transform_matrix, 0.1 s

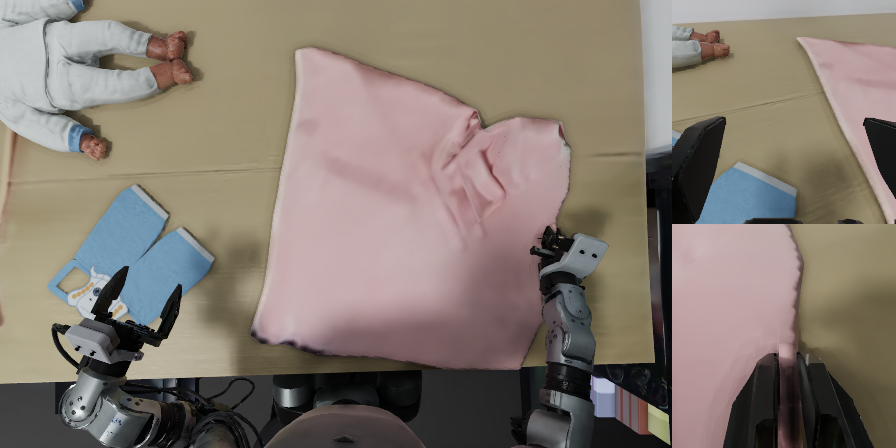R 293 -397 17, 76 -23 -61, -30 -95 -1, 10. L 220 291 177, 90 -32 -29, -32 -95 6, 82. Camera 301 4 713, 1 2 -100, 0 -100 -2
right matrix: 0.575 -0.299 0.761 0.293 -0.188 -0.954 -0.233 -0.397 0.796 -0.009 -0.605 0.017; gripper: 0.010
left matrix: 0.289 -0.316 0.904 0.220 -0.035 -0.947 -0.319 0.291 0.957 0.060 -0.285 0.177; gripper: 0.082

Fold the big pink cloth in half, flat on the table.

right matrix: 0.582 -0.298 0.756 0.299 -0.195 -0.954 -0.227 -0.398 0.789 -0.015 -0.614 0.036; gripper: 0.000
left matrix: 0.289 -0.316 0.904 0.220 -0.036 -0.947 -0.319 0.291 0.957 0.060 -0.285 0.177
